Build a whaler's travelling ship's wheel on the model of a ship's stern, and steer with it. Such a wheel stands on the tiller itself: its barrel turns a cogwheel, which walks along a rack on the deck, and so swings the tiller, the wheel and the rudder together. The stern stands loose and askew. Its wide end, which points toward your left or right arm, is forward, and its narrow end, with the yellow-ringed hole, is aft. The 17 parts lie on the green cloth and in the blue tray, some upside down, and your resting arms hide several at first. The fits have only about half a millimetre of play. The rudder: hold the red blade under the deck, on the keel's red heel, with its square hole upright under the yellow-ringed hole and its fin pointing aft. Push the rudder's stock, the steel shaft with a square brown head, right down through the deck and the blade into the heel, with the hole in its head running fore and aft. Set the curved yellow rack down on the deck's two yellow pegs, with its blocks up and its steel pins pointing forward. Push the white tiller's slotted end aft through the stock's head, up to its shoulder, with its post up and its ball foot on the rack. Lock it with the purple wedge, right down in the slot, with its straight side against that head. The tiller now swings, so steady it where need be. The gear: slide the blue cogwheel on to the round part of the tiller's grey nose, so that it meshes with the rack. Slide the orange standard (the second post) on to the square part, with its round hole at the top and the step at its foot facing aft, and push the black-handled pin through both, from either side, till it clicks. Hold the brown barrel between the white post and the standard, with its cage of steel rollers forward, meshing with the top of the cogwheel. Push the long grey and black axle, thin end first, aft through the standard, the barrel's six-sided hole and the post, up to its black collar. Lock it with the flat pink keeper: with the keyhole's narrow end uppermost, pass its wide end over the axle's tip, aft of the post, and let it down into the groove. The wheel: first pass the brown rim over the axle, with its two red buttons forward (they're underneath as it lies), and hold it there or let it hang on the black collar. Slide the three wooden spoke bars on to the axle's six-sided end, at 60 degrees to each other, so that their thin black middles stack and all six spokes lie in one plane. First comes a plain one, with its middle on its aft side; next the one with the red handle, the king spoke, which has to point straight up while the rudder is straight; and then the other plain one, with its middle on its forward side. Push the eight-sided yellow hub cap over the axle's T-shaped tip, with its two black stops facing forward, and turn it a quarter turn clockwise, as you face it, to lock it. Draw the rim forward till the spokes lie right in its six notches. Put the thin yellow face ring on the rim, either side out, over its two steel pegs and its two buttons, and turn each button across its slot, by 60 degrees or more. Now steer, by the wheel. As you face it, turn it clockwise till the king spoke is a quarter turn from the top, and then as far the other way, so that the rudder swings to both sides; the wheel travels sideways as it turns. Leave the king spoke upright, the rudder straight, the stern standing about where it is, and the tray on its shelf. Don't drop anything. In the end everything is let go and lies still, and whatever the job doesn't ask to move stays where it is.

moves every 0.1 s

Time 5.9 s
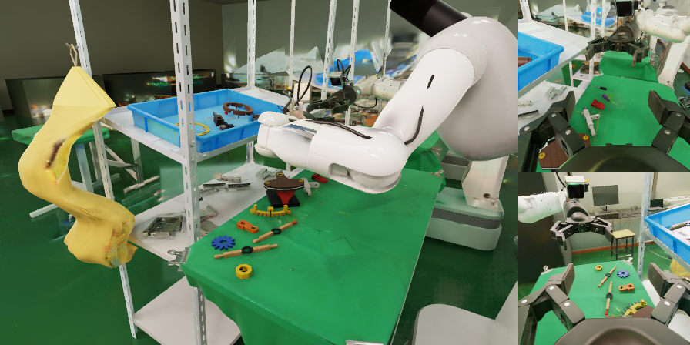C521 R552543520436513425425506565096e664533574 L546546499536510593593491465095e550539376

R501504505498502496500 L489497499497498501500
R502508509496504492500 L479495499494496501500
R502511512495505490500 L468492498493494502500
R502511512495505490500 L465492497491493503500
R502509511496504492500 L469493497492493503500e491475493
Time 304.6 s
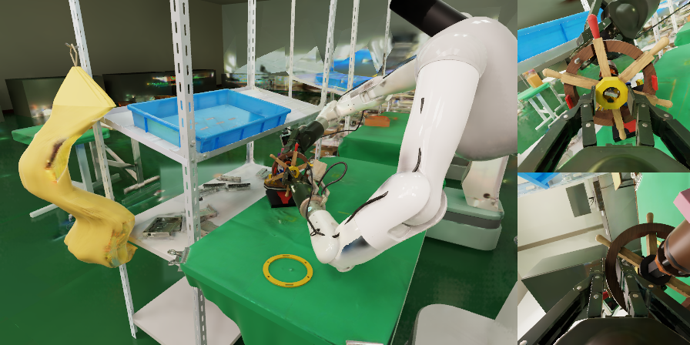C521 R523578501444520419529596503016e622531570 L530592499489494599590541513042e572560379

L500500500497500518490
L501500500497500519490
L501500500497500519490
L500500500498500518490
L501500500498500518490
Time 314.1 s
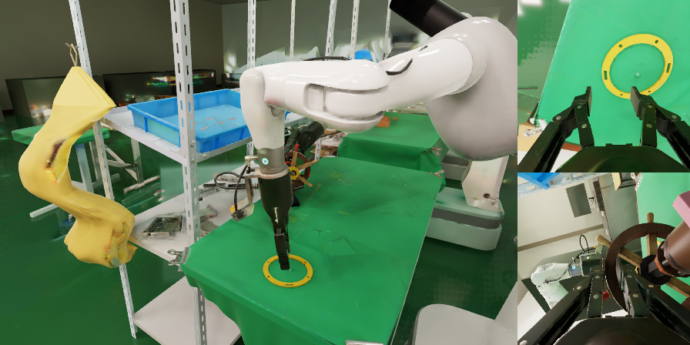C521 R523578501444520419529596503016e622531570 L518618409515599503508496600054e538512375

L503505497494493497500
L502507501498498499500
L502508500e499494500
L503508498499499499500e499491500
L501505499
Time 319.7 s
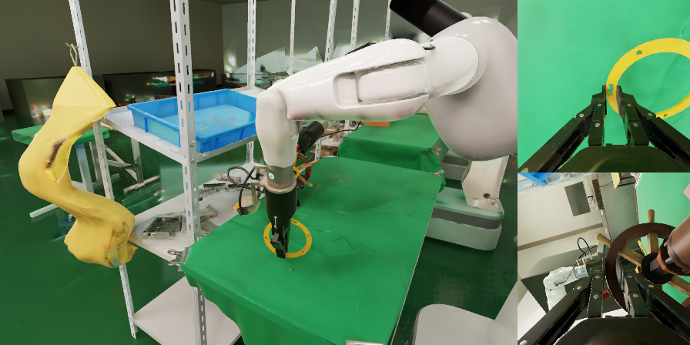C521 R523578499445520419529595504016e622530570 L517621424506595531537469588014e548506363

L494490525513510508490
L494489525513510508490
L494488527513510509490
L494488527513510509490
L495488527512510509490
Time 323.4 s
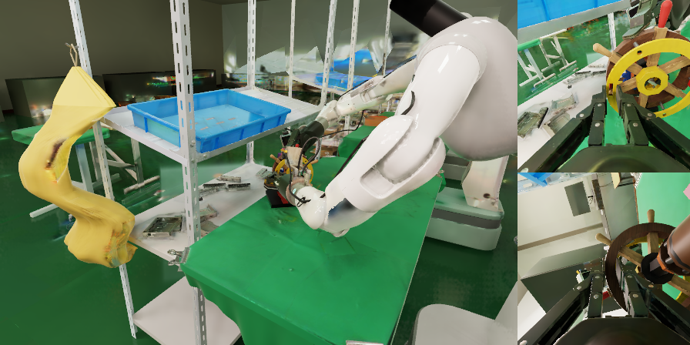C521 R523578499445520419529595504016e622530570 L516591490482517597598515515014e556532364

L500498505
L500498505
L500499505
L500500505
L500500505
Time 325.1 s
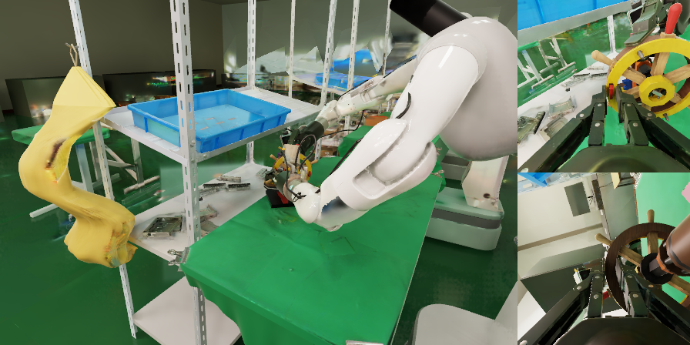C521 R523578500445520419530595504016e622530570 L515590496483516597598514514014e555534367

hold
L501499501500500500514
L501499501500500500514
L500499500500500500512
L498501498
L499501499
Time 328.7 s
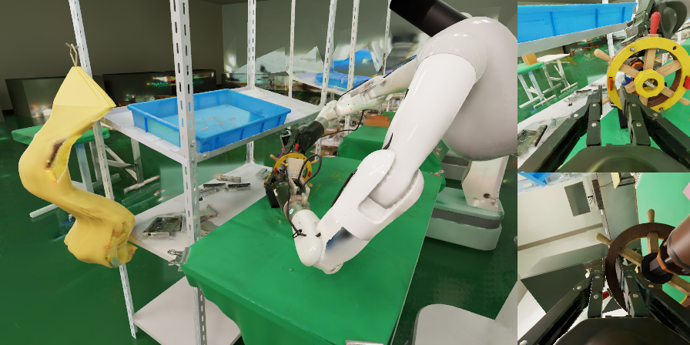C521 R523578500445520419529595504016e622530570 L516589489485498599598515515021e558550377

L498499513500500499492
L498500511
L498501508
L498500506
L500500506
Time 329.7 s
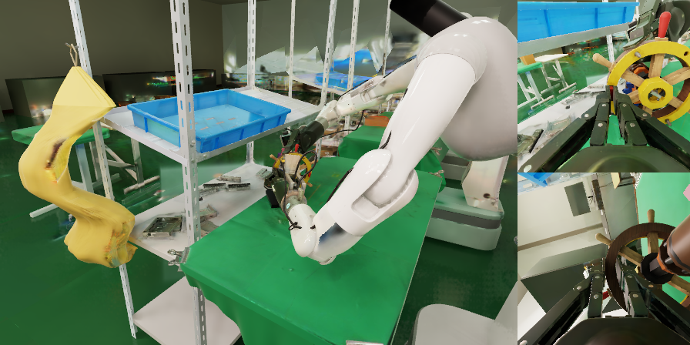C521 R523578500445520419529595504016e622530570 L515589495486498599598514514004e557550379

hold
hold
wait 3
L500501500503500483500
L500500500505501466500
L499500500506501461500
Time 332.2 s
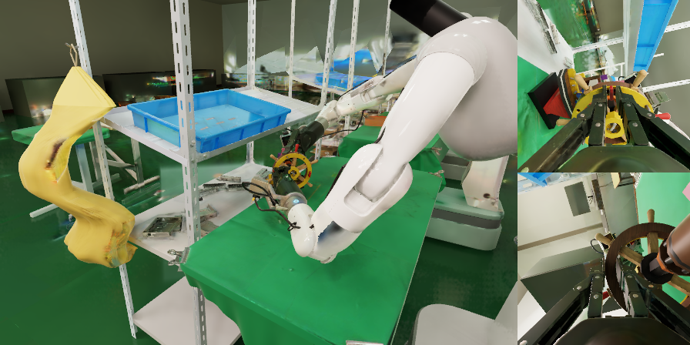C521 R523578500445520419530595504016e622530570 L515589495485498599521402501012e554548379

L502499493
L502500491
L500501494
L500501494
L501500493
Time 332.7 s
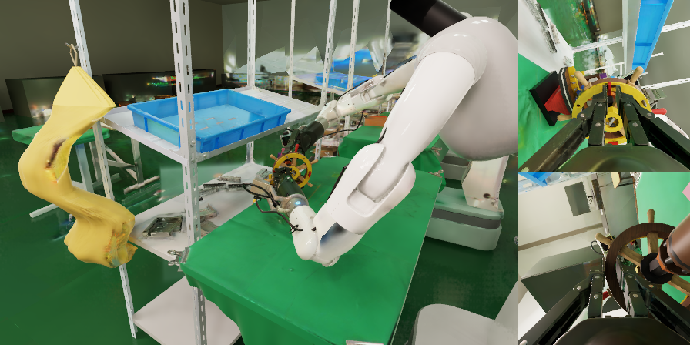C521 R523578500445520419530595504016e622530570 L516589492485498599521402501012e555547378

L501500492
L500500493
L499500496
L499500498
hold
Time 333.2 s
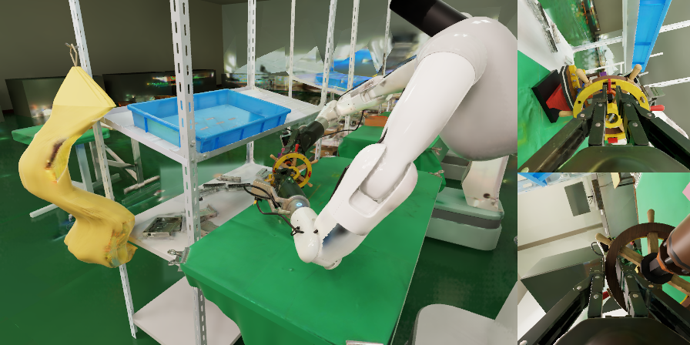C521 R523578500445520419530595504016e622530570 L517589490485498599521402501012e555547377

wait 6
L503501499500501504500
L506501498499501508500
L512503500498500513500
L515503499498500516500
L515505498497500517500
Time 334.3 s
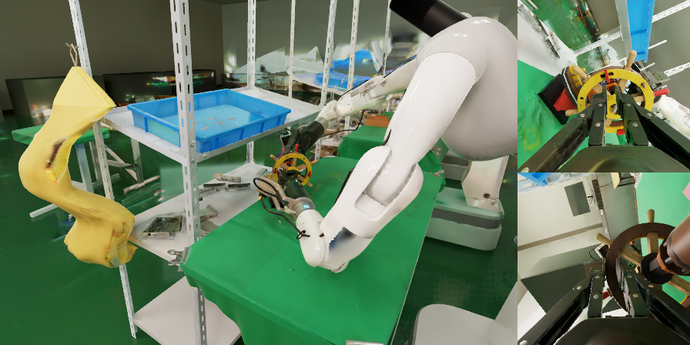C521 R523578500445520419530595504016e622530570 L521589489486497599542409503013e557548376

L516503499497500518500
L516504500497499518500
L515504500497499518500
L515504501497500518500
L515504502497500519500
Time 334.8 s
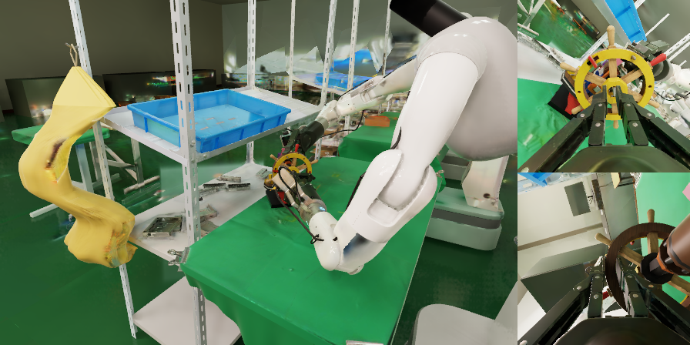C521 R523578500445520419530595504016e622530570 L528591489486497599570429508013e562548373

L515504503497500518500
L516504504497500518500
L515503504497500519500e513505496
L515504503497500518500e514506496
L516504502497500518500
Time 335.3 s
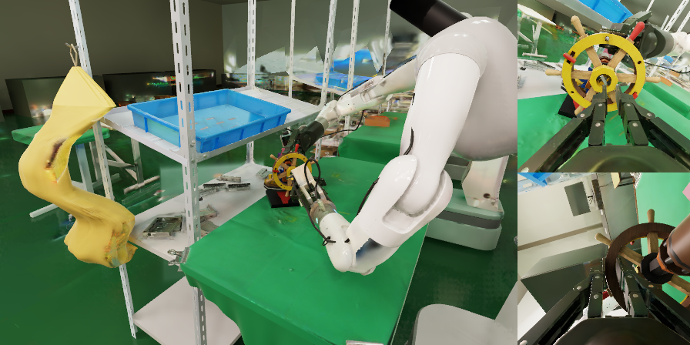C521 R523578500445520419530595504016e622530570 L535592490486497599590458512013e567550370

L516504502497500518500
L516503501497500518500
L516502500497499518500
L516502499497499519500
L515503498497500518500
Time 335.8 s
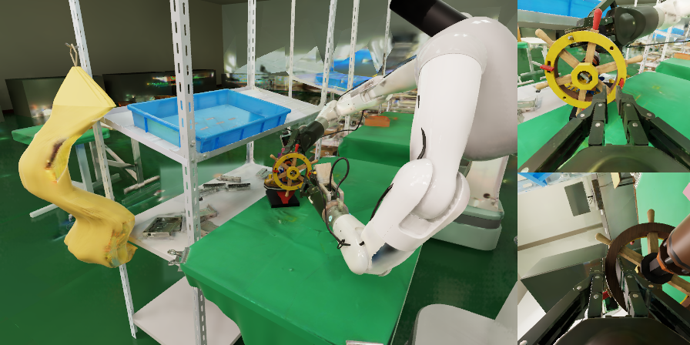C521 R523578500445520419530595504016e622530570 L542594490486498599599493514013e572550368

L509502499498500510500
L508500499499500509500
L508501499498500512500
L507502500498500509500
L503501504499500504500
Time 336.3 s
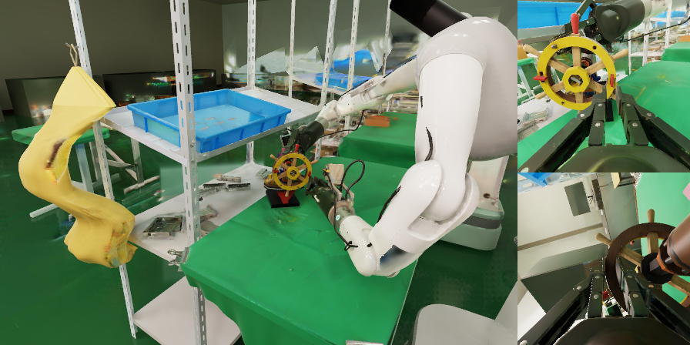C521 R523578500445520419530595504016e622530570 L546594489486498599598510514013e574551366

L501500506500500502500
L501500508500500502500
L501499509500500503500
L501500505
L500500502
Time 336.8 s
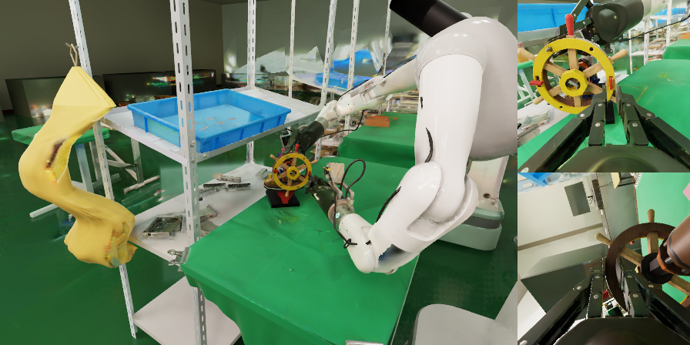C521 R523578500445520419530595504016e622530570 L546594492486498599598513514013e575551367

hold
hold
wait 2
L500500507500500499500
L500500513
L500499514500500498500
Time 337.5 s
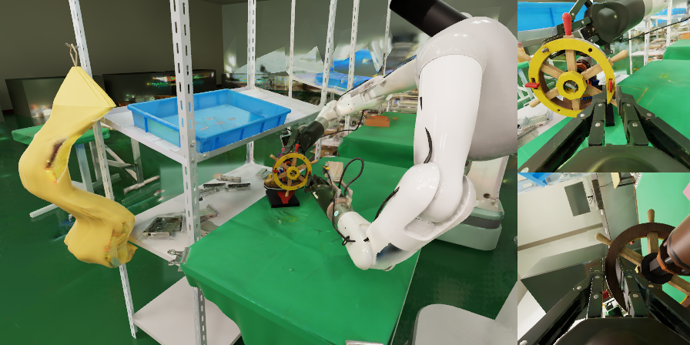C521 R523578500445520419530595504016e622530570 L546594494486498599598513514013e574552368

L499500512
L499500510
L499500508
L499500507
L499500507
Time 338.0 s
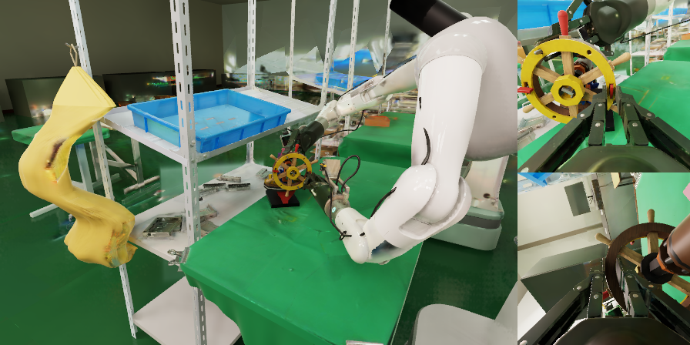C521 R523578500445520419530595504016e622530570 L545594499486499599598512514013e574553369

L500500504501500499494
L501500501501500499494
hold
hold
hold
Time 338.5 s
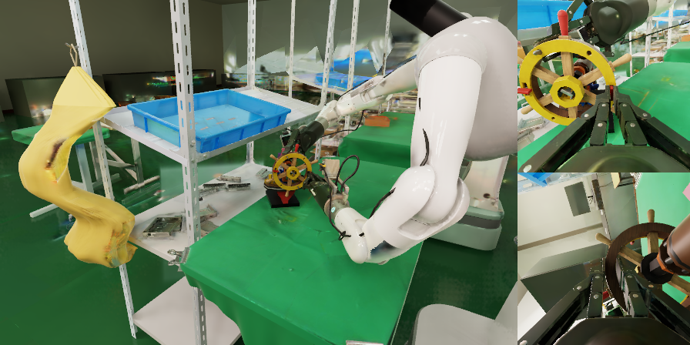C521 R523578500445520419530595504016e622530570 L545594500486498599598511515005e574554370

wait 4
L500500500502500483500
L500500500505500466500
L500500500506501462500
L500500500506501462500
L500500500506501462500
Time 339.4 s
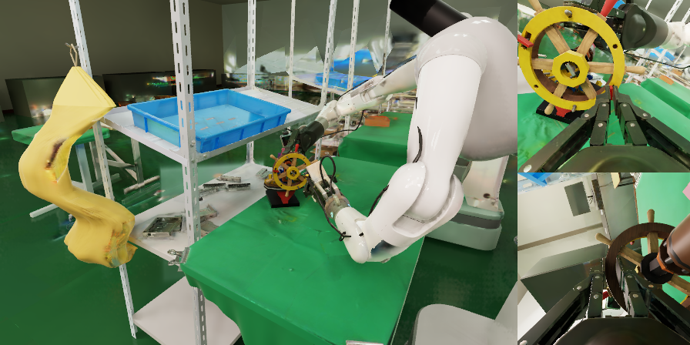C521 R523578500445520419530595504016e622530570 L545594500485498599589456513005e571552370

L500500500506501462500
L500500500506501462500
L500500500506501461500
L499499500506501461500
L498499500506500462500
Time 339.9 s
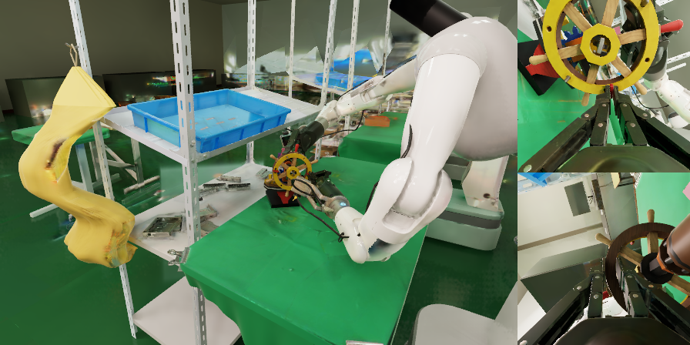C521 R523578500445520419530595504016e622530570 L546594500485498599529404503005e567551371

L498499499503500479500e500499499
L498499499501500496500
L498499499500500501509
L499500500500500500509
L500500500500500500506
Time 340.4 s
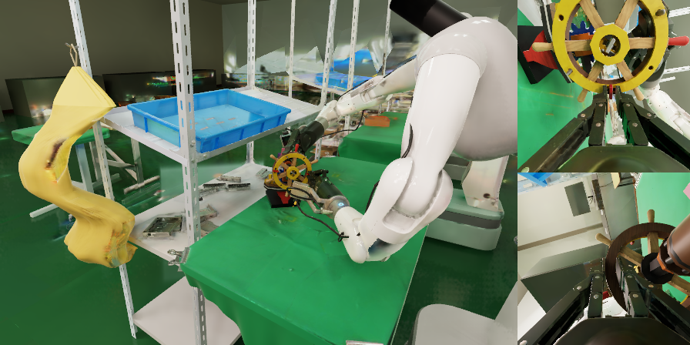C521 R523578500445520419529595504016e622530570 L546594500485498599517402501012e567551371

hold
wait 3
L500500496
L501500492
L501500491
L501500494
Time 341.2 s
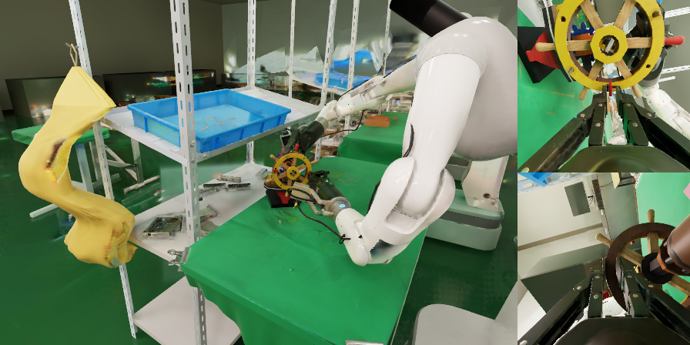C521 R523578500445520419529595504016e622530570 L546593498485498599518402501012e567550370

L501500494
L502500493
L502500492
L501500494
L500501496
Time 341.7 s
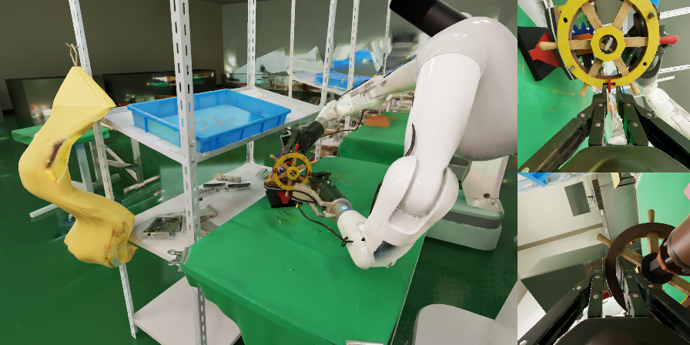C521 R523578500445520419530595504016e622530570 L546593495485498599518402501012e568549369

hold
hold
hold
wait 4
R500500500500500500514 L499498499499500504511
R500500500500500500508 L498495497499500508511
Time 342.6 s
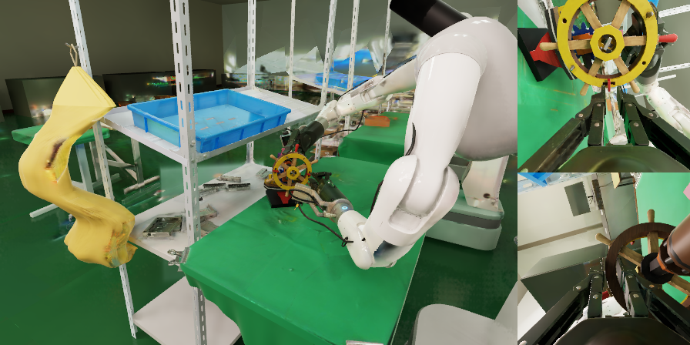C521 R523578500445520419530595504020e622530570 L546593494485498599521402502018e568549368

R500500500500500500506 L496492496499500512508
L495491496499500515500
R506498509 L494490496499500517500
R512496519 L494490496498500518500
R515495527502500501500 L493490497498500519500
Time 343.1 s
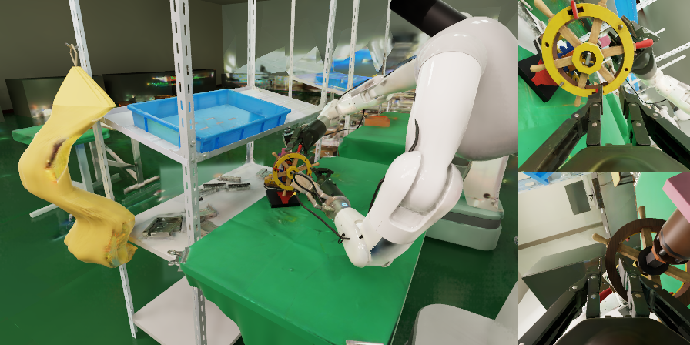C521 R527577503446520419529596504024e623529571 L544589492486497599549413504023e567547367

R515493527503499502500 L493490498498500519500
R514493521508497504500 L493490499498500519500
R511494515512495506500 L493490499498500518500
R510491513515494508500 L493490499499499518500
R511491512516493509500 L493489499499499519500
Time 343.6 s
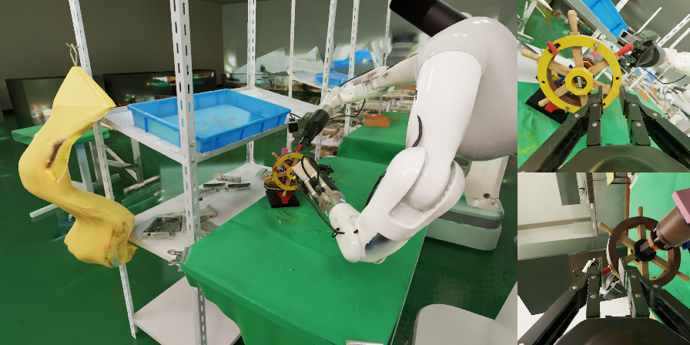C521 R533572511450529418518596523024e627520576 L541584491487495599575434506023e567544365

R511490514516493509500 L494489499498500518500
R511490514516493508500 L494489499498500518500
R511490513516492509500 L494489499498499519500
R511490513516492509500 L494489499499499519500
R512490513516492508500 L494490498498500518500
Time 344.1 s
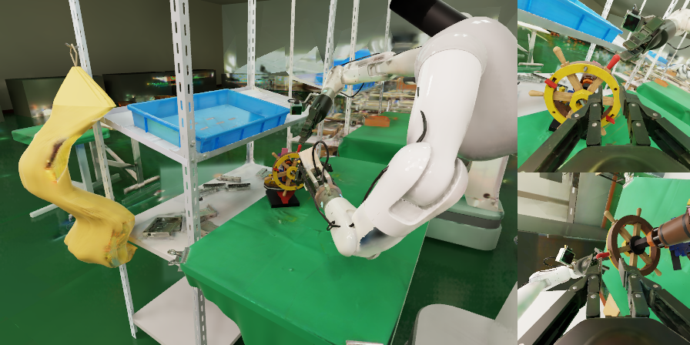C521 R539566516456544422498587550024e631506580 L538579491488494599593463509023e567542364

R511489514516493509500 L494489499498500518500
R511489513516493509500 L494488499498499519500
R512490513516492509500 L495488499498499519500
R511489513515492509500 L495489499498500518500
R511489513515492508500 L494490499498500518500
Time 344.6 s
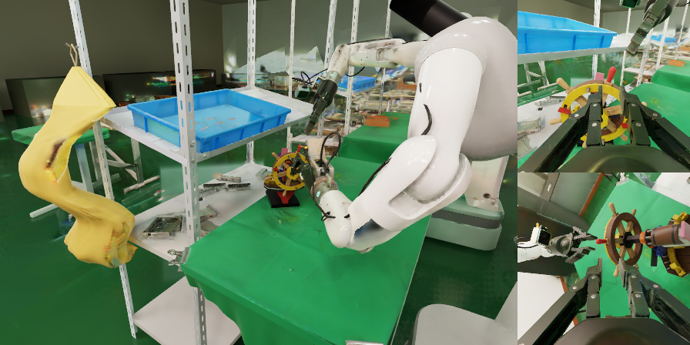C521 R545560520459557429479570568024e637495582 L536574490490494599599492510023e566539362

R511489513516492508500 L495490499499499517500e503499498
R511489512516492509500 L496491499499499516500e504500498
R511490512515492509500 L498495505499500510500
R509490511513493507500 L498497510500500505500
R506492508509495505500 L498497510500500503500
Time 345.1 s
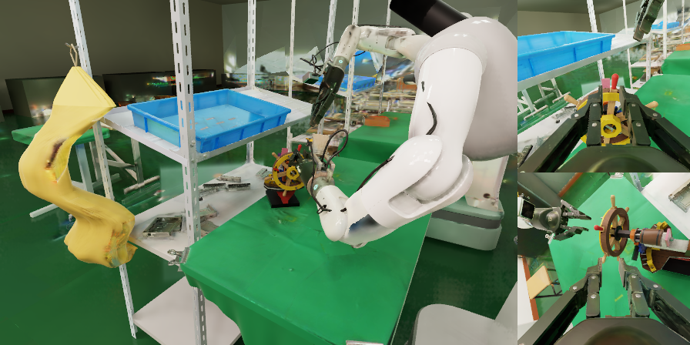C521 R551555525460569440459545579024e643485582 L534571492491493599598515510023e566539362

R505494507508496504500 L499497506
R506495506507496504500 L499498502
R505494505507496504500
R504496506506497503500
R503495506506497503500
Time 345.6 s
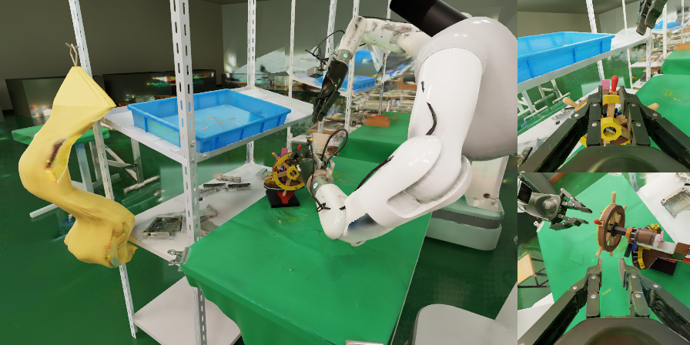C521 R553552527460574445451533581024e646482581 L534571493491493599598515510023e566539362

R504496506506497503500
R503496504505498503500
R501498503
R499499502
R499499502
